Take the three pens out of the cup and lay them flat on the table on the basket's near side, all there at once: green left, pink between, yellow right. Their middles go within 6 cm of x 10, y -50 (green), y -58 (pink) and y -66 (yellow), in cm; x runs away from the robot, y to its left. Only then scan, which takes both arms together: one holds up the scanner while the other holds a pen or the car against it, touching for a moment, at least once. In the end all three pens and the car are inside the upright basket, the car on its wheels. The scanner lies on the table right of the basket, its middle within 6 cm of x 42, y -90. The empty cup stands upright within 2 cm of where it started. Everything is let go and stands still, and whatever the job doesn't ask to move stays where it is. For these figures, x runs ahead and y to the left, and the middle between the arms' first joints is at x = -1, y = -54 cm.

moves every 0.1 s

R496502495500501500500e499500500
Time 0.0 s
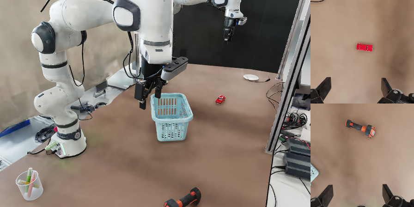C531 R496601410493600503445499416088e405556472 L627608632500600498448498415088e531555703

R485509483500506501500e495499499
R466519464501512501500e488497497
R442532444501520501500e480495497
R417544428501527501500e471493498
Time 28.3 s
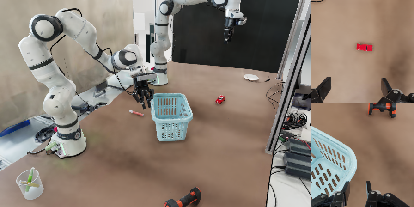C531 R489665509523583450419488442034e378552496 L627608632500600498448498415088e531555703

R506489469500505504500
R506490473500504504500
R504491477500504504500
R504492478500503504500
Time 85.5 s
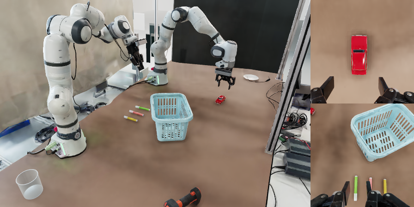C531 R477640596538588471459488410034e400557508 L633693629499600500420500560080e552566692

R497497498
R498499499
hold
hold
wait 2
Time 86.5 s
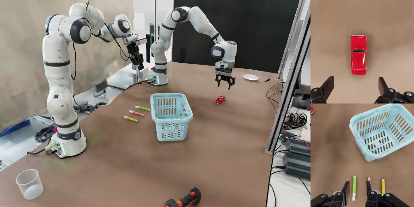C531 R477640594537588471460487409034e400556508 L633694629500600500420500561080e552566692

R520507486498497505500e508502498
R526508483498497507500e511502498
R532510480499496508500e514503497
R537511477499495509500e517504497
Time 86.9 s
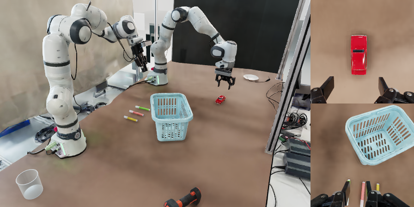C531 R484641587532589469463481409034e402557507 L633694629500600500420500561080e552566692

R542513475500494510500e521505496
R545515472501493511500e523506495
R548517468501492512500e526507494
R551518464502492513500e527507493
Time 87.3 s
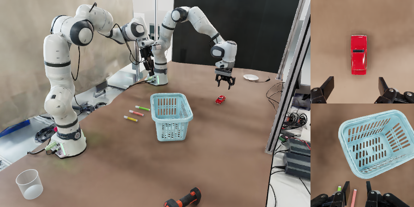C531 R496644575524592468471476407034e406557504 L633694629500600500420500561080e552566692

R552518459502491513500e528508492
R554519454503490513500e529509490
R554520449504490513500e529509488
R554521444505489513500e529510486
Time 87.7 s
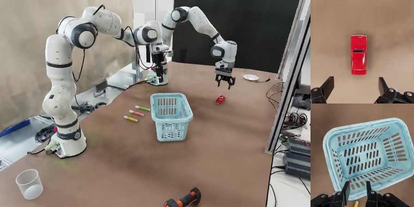C531 R511648557514595471484473405034e412559500 L633694629500600500420500561080e552566692

R553521439505489512500e529510485
R552522434506488511500e529511483
R550523430506488511500e528512482
R548523425507488510500e527512480
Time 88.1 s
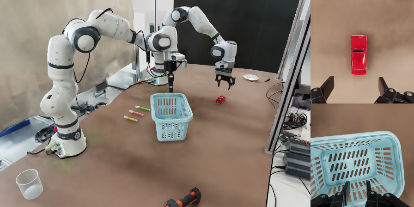C531 R525653533504597476498476403034e418561495 L633694629500600500420500561080e552566692

R545524421508488509500e527513478
R542524417508487507500e525513476
R538524413508487506500e524513475
R534525410508487505500e522514474
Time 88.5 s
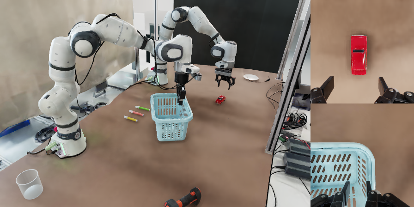C531 R535658505498599484512484402034e423563487 L633694629500600500420500561080e552566692

R529525408508487504500e521514474
R525525406507487503500e520515473
R520524405507487502500e519515472
R515524404507487501500e517515472
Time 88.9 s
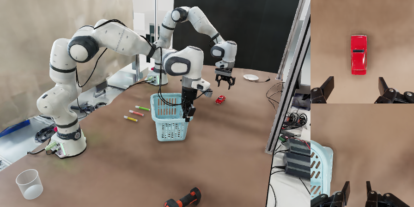C531 R539663474495599491525492403034e426565479 L633694629500600500420500561080e552566692

R511524404506488500500e515515472
R506524405505488500500e514515472
R502523406504488499500e513516472
R498523409504488498500e511515472
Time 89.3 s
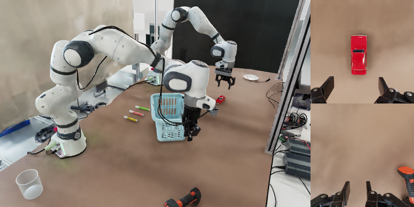C531 R537668443495600496536499407034e428568470 L633694629500600500420500561080e552566692

R495522412503489498500e509515473
R491522415503489498500e508515474
R489521419502490498500e507515475
R487520423501490497500e506514476
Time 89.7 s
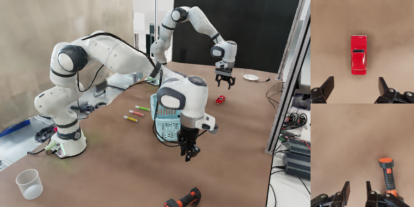C531 R531672416496600500546502411034e428570462 L633694629500600500420500561080e552566692

R486519428500491497500e505514478
R485518434500491497500e505513480
R485517440500492498500e505513481
R486516446499493498500e505513483
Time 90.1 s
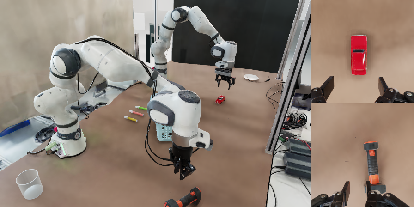C531 R523675396498600502553502415034e427572457 L633694629500600500420500561080e552566692

R489515453499494498500e505512485
R491514460499495498500e505511487
R494513467498495499500e506510489
R497512474498496499500e506510491
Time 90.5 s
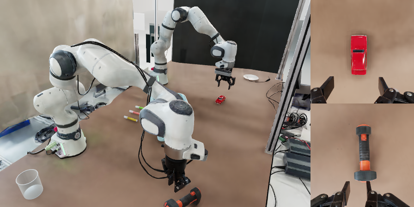C531 R517676385499600502558502418034e426574453 L633694629500600500420500561080e552566692

R502511481498498499500e507509494
R505510488e507508496
R508509492
R508509494
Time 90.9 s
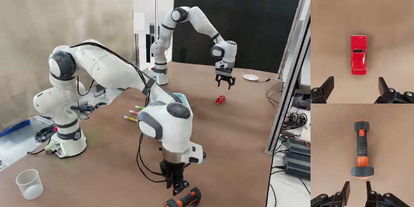C531 R516677383500600502559502419034e426574452 L633694629500600500420500561080e552566692

R508509495
R508509495
R508509495
R508509495
R508509495
R508509495
R507508496
R505506497
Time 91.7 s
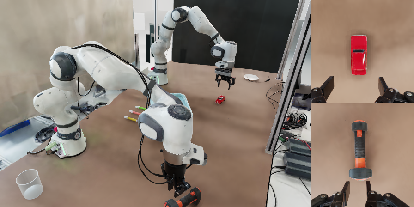C531 R518678382500600501559501419034e427575452 L633694629500600500420500561080e552566692

R503503498
hold
hold
R498498500
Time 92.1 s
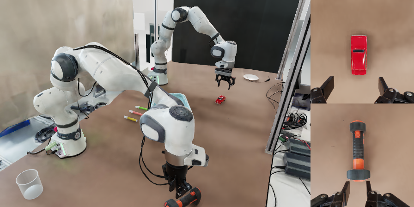C531 R519679381500600500559500419034e428576452 L633694629500600500420500561080e552566692

R498499500
R498499501
R498499501
R498499502
R498500502
R498500502
R498500502
R498500502
R498500502
R498500502
R498500502
R501508505500500501540 L498506498
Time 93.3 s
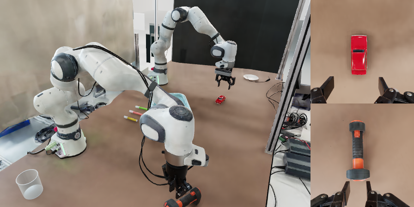C531 R519679381500600500559500419035e428576452 L633694629500600500420500561080e552566692

R505516507500500501540 L496513495
R508524510500500501539 L495519493
R511529510500500500529 L494524490
R512531510500501500520 L495527487500501499500
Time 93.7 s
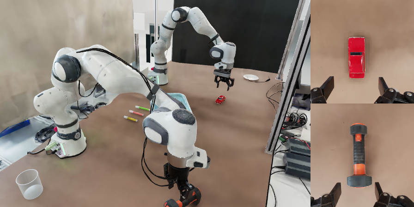C531 R521684384500600501559501419069e430578451 L631697629499600500421500561080e553567692

R512531509499501500511 L496529486
R512530509 L496530485
R512530509 L497530486
R510528507 L498529487
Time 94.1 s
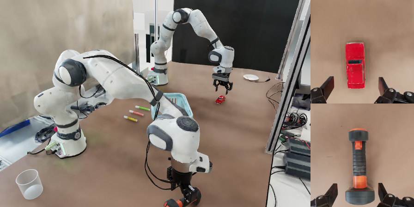C531 R524693387499600501558501419075e433582451 L629703626500600500422500563080e555569689

R508528505 L500527489
R505526502 L501526491
R503525500 L502525492
R502523499 L503525493
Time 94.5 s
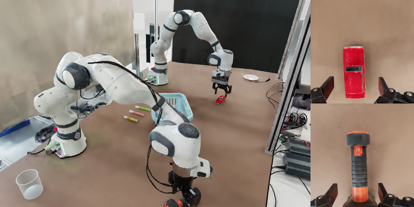C531 R526701388499600501558501419075e436585450 L628709625499600499423500563080e557571688

R501523498 L503525493
R501523498 L504524494
R501523499 L504524494
R501517499 L505519494
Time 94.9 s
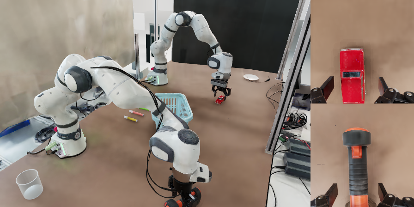C531 R526707388499600501558501419075e437587449 L627714625499600499423500563080e559573686

R501510499 L506514495
R501504499499500499460 L506510495501498499460
R501501498499500499460 L507508495501498499460
R501500499500500500460 L507507495501498499460
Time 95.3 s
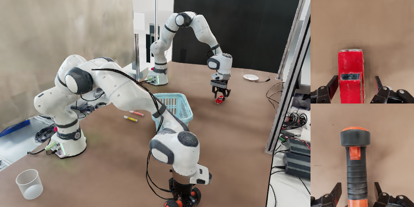C531 R526709388500600500558500419058e438588449 L627715625499600499423500563062e560574686

R500501500500500500460 L507507495501498499460
R500501500500500500460 L507507495501498499460
R500501500500500500460 L507507495501498499460
R499501500500500500467 L506507495501498499460
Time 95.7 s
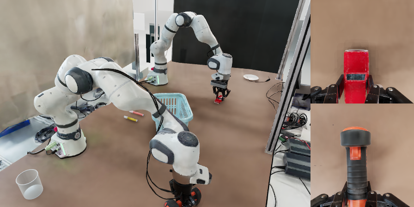C531 R526709388500600500558500419033e438588449 L628715624500600499422500563044e560574686

R499501500500500500467 L505507495501498500460
R499501500500500500467 L503507497501499500460
L502507498
L501507499
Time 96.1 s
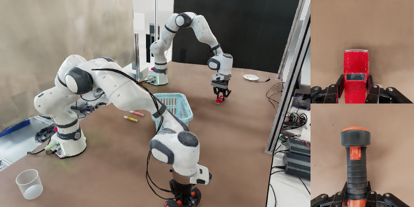C531 R526709388500600500558500419033e438588449 L629715623501600500422501562044e560575685

L500507500
L500507500
R499489500 L500497500
R499477501 L499487499
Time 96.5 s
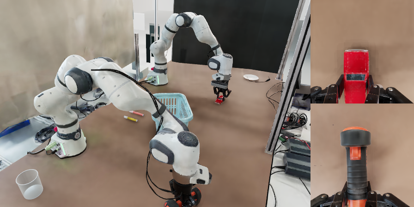C531 R526708388500600500558500418033e437587449 L629715623501600500422501562044e560574685

R499463508500504500490 L495475497500498501490
R499449515500508501490 L490464494
R496440530500515502490 L480453490500496502490
R494437543500520502490 L471446486499495503490
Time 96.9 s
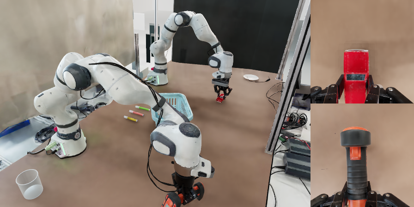C531 R528699391501600500550500413033e436584451 L629709621502600499421502561044e558572686

R491439553499523503490 L461442481498493504490
R487442558499525503490 L453442479497492504490
R484443558500527504490 L448443480497492505490
R482444556500528504490 L445444481497491505490
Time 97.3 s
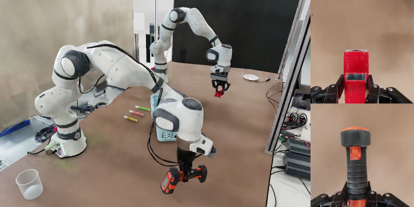C531 R530684407499600500526500403033e431574461 L620694612500600497417502555044e550566688

R482444554500528503490 L445445483497491505490
R483445553500528503490 L445445483497491504490
R483445553500528503490 L445446483497491504490
R484446553501528503490 L445446483497491504490
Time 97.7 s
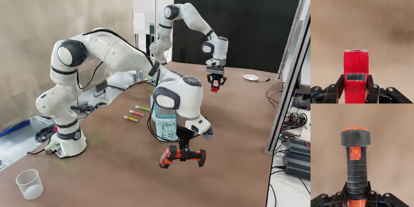C531 R529670423496600500498500400033e426567469 L607680603499600494413502548044e540561691

R484449553501528503490 L445447483497491504490
R485453553501528502490 L446448483497491504490
R486461550501526502490 L448455484497491504490
R486468546502524502490 L450461484497491504490
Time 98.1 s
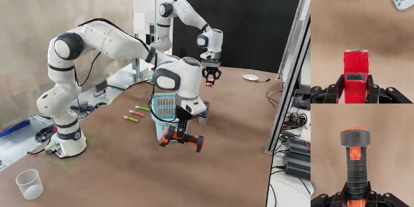C531 R528659437495600500471499404033e421563475 L595666595498600491409502541044e532557694

R487475540502520502490 L456468487497492504490
R488479539503520501490 L456473486497492504490
R488481540503520501490 L456476485497492504490
R489483539503519501490 L457479485497493504490
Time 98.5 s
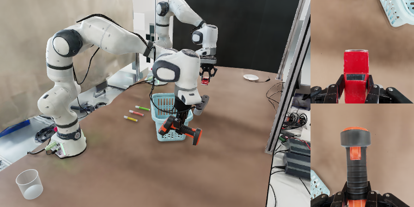C531 R527655447494600501452498412033e418561478 L584659589498599488406502534044e528556695

R489484542504519501490 L454482483497493504490
R489485543504519501490 L453483482496492504490
R489486541504518501490 L455485483496492504490
R488488542504519501490 L455488481496492503490
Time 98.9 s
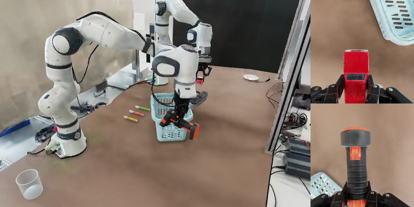C531 R527653457494600502436498423033e416559480 L573656582497599485404501527044e525555695

R488489543504519501490 L455491479495491503490
R488490541504518501490 L457493479495492503490
R489490542504519501490 L457495478495492503490
R490490542504520501490 L456496478495491502490
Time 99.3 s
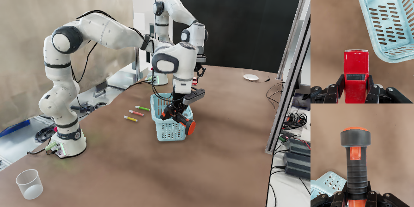C531 R526653468494600504423498437033e414558482 L561655575497598482402501520044e523555694

R490490540504519500490 L459497479495492502490
R491491541504519500490 L458499478496492502490
R491491541504519499490 L459500477496492501490
R492491539504518499490 L463501478496492501490
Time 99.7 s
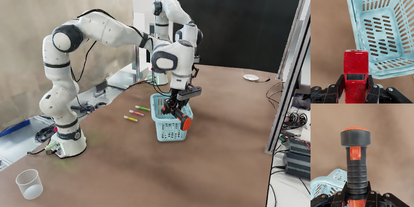C531 R525653478494600506412498452033e412558484 L549654567497597478401500512044e521555693

R492491540504519499490 L463501476496492501490
R492491542505520499490 L462500474496492501490
R493491539505519499490 L466499475496493500490
R493491540504519499490 L465498473496493500490
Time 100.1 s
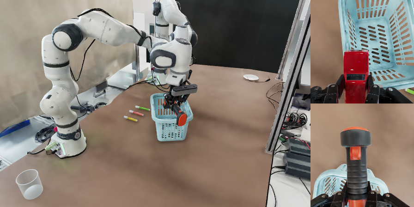C531 R525653489495600509405498470033e411557486 L538655561499597475400501504044e520556691

R493491539504519499490 L467498473496493501490
R493491535504517499490 L471497475497493501490
R492491532504515499490 L474497477497494501490
R493491526504513499490 L479497479497495501490
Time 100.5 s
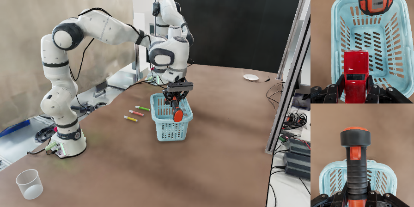C531 R525653498497599510401498486033e410556488 L529655555501596472400501498044e520557688

R493491522504511499490 L482497482497496501490
R493491519504509499490 L485497484498497501490
R494491515504506499490 L489497488498497501490
R494491514504505499490 L490497489
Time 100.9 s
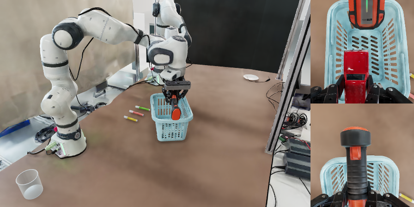C531 R524653502498599510400499494033e409556488 L526655552502596471400501495044e520558686

R494491513504505499490 L490497490
R494491514504505499490 L490497490498498501490
R494491514504505499490 L489496489
R494490514504504499490 L489496489
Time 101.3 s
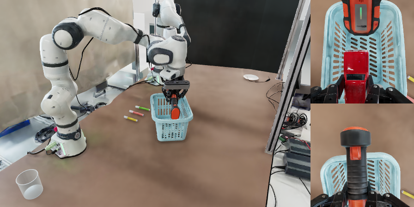C531 R524653504499599511400499498033e409556489 L523655550502596470400500493044e520558685

R494490512503503499490 L492496491
R494490510503502499490 L494497493
R494491508503501499490 L496497495
R494491507503501499490 L497497496
